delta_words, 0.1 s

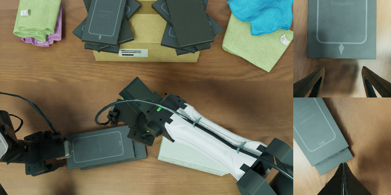R -28 820 216, -31 94 12, 33 -1 94, 0. L -253 878 150, 45 89 8, 18 0 -98, 61. Camera 904, 0 94 35, 100 0 0

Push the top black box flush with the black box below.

L right 21 up 1 near 1 tipnear 1 ccw 3 tipright 2 open 1
